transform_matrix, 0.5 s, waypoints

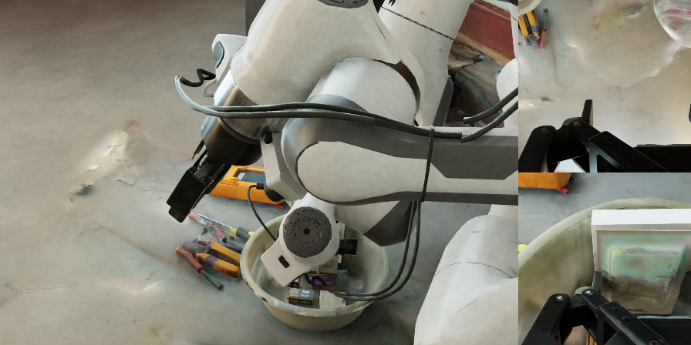R 317 -22 68, 22 -68 -70, -95 -31 0, 76. L 346 319 402, 49 -1 -87, -2 100 -3, 87. Camera -38 843 896, 40 -71 -58, -87 -49 0
right matrix: 0.221 -0.950 0.221 0.317 -0.663 -0.312 -0.680 -0.022 0.715 0.004 -0.699 0.068; gripper: 0.076
left matrix: -0.874 -0.021 0.486 0.346 -0.031 0.999 -0.012 0.319 -0.485 -0.026 -0.874 0.402; gripper: 0.087

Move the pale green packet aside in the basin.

right matrix: 0.220 -0.946 0.238 0.320 -0.640 -0.324 -0.697 -0.029 0.736 0.001 -0.677 0.065; gripper: 0.088
